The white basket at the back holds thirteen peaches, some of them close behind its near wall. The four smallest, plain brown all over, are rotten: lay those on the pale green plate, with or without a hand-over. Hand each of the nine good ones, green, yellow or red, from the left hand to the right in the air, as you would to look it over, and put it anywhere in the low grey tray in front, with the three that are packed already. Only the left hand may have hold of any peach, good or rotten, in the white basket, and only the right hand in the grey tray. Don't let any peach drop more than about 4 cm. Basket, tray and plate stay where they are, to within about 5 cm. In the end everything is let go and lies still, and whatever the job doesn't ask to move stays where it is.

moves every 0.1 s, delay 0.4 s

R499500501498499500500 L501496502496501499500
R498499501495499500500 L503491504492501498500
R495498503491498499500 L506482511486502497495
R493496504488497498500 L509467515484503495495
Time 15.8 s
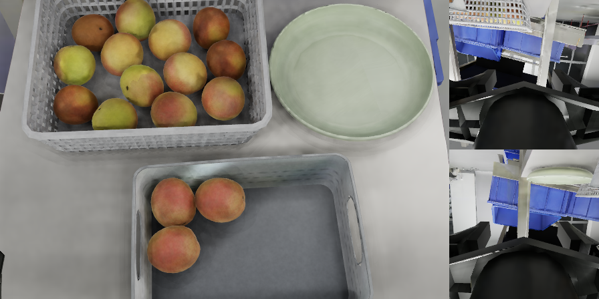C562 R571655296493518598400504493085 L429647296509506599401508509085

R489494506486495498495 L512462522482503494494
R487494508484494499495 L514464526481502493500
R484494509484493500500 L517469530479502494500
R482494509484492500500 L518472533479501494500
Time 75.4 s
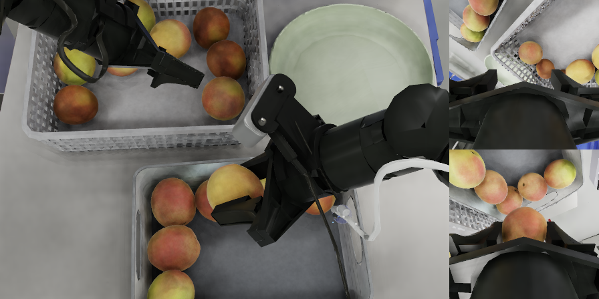C562 R496654312431572506462471412050 L479654355561578513437537568081

R498507493489508495500 L493505531520514516500
R497509491487510493500 L492504530520514517500
R497511490485511492500 L492502528519513516500
R497510493488510493500 L494498522516510513500
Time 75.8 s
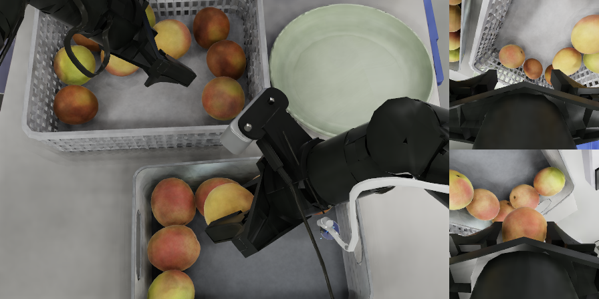C562 R496656308435576503453464419050 L477658361552584516444520581081

R497511495489508494500 L495496520515509511500
R498511497491507494500 L495494519514508510500
R498511498491507494500 L495493519514507509500
R498510499492506495500 L495492518513506509500
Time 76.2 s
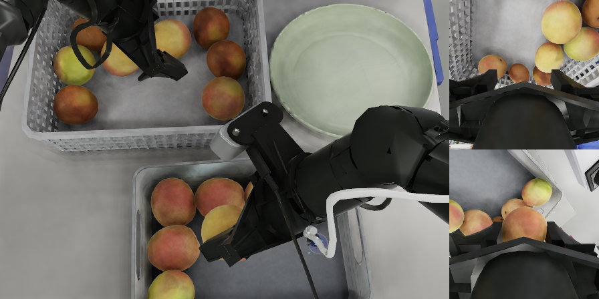C562 R495657303440580497444456430050 L475663369542588521457499590081

R498509501494505496500 L496491516512505507500
R498509501495505496500 L496490516512505507500
R498509500495505495500 L496489516513505507500
R498509499494505495500 L496489517513505508500
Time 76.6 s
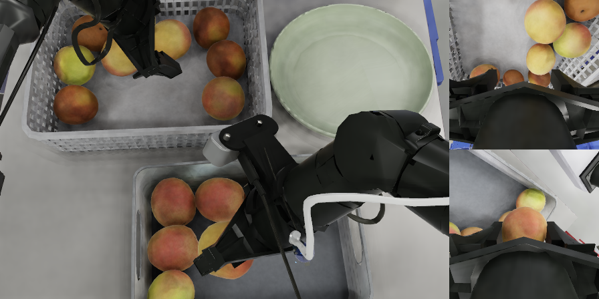C562 R494659298445583490436450441050 L474666373536590524467489594081

R499509501496503496500 L497487515512503506500
R500508504498502497500 L498486514511501504500
R500507506 L498485513510500503500
R500506506 L498484512510500503500
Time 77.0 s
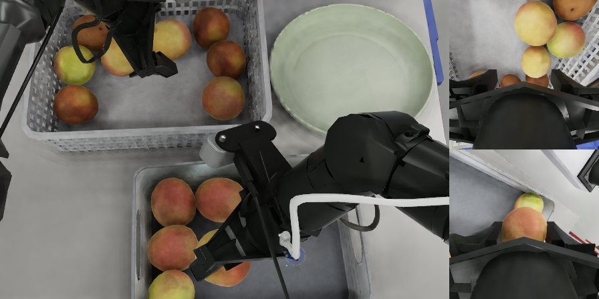C562 R494660297446584488432449447050 L473667375534591525473484595081

R500506507 L498484512510500503500
R500506507 L498484512510500503500
R500505505 L499484511509500502500
R500503504 L499486509507500500500
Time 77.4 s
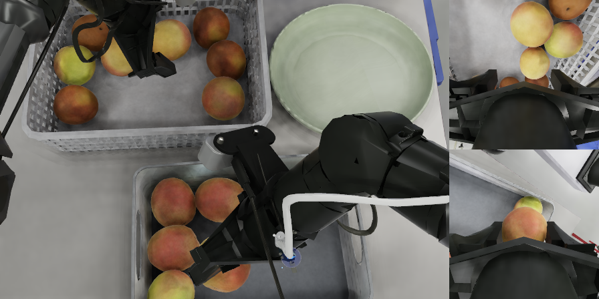C562 R494660296448584486430448451050 L473668375532591525476482595081

R500501502 L500490506505500500500
L500495503
L499498501
L500501500
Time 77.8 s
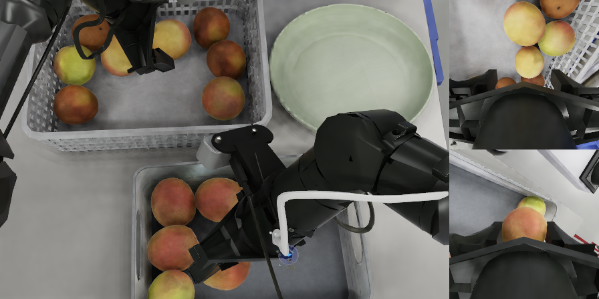C562 R494662297449585486429449451050 L473667377530591530477476594081

L500502499
L500503499
L500503499
L500502499
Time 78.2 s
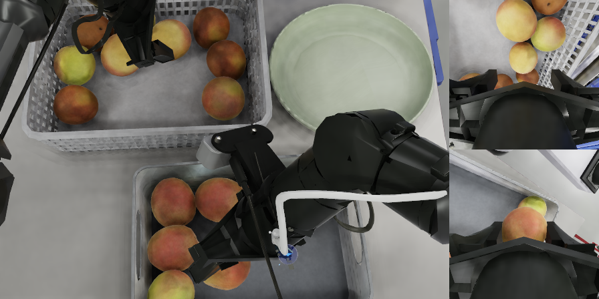C562 R494662297449585486429450451050 L473664379530589533477473593081

hold
hold
hold
hold
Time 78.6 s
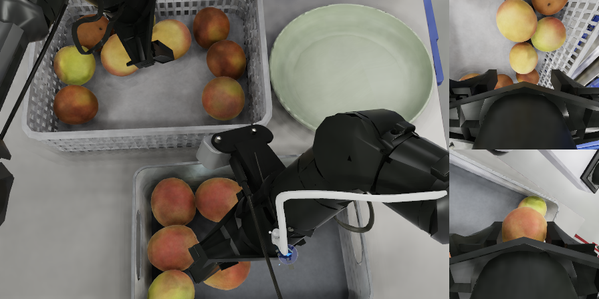C562 R494662297449585486429450451050 L473664379530590533477473594081

R500510499 L502510504499500500495
R500521497 L503520507498500500495
R500528496 L504526509498500500492
R498528495 L505527509498500500495
R497523495 L505522509498501500500
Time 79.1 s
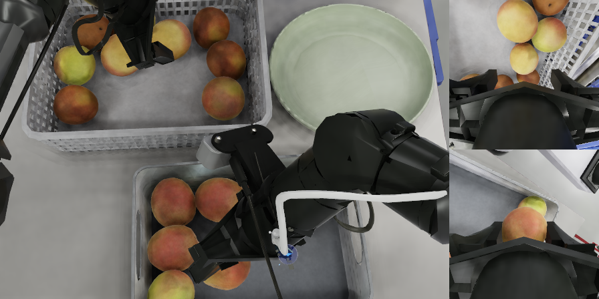C562 R494662297450585486429450451050 L473665378529590533477473594080

R497519495 L505516508
R498515496 L503511505
R499512496 L503509502
R499511496 L503508503
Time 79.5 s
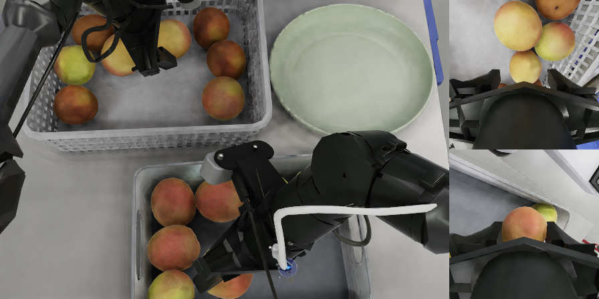C562 R494670296450586486428450451050 L473673381529591531478475594072

R499511495 L503508504
R499512495 L503508504
R499510495 L503506503
R500508496500500501514 L503503503499500499495
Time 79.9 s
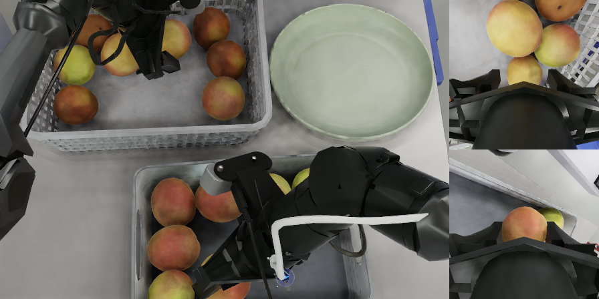C562 R494674296450585487429450451050 L474677382528591530478476595072

R500507496500500501514 L503502502499500499495
R500505496500499500507 L503501500499500499491
R500504496 L502501498498500500491
R501504496 L502501498498500500491
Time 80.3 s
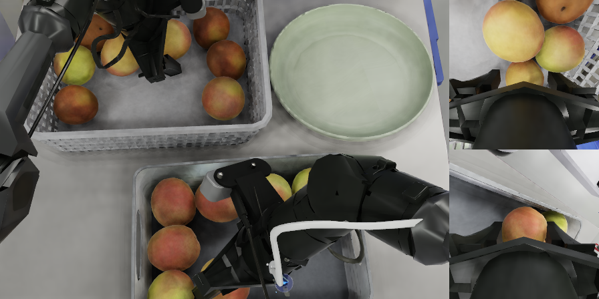C562 R494676295449585487429450451053 L474680383528591530478476595071

R501504496 L501501497498500500491
R501504496 L500501497499500500491
R501504496 L500500498499499499491
R501503497 L500500499499499499491
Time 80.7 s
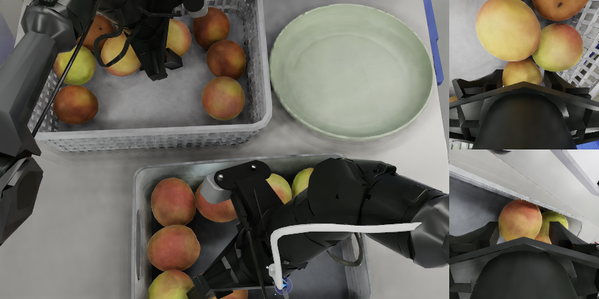C562 R494677295449585488429450451063 L475680384529591531479475594058

R501502499 L500500499499499500491
L500500499499500500491
L500500499500500500495
L500500499500500500495
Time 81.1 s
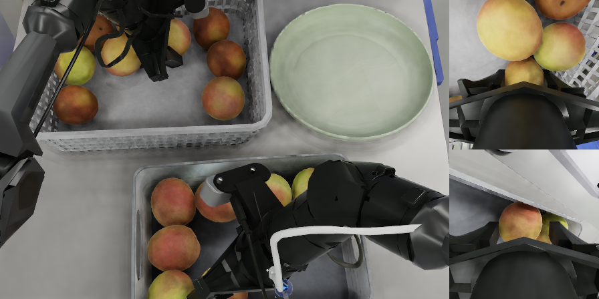C562 R494677294449585487429450450063 L475680384529591530479476595050

L500500500500500500495
L500500500500500500506
hold
R502494503 L500491500501500499500
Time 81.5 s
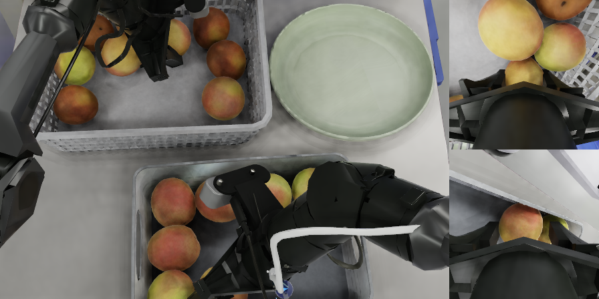C562 R494678294449585487429450450063 L475680384529591530478476595049

R505488505 L500482500
R510476511500502501500 L500462499505499497500
R514465516 L500444499509498495500
R513463519499504504500 L505442490507497491500
R512467519498507506500 L509449482504497488500
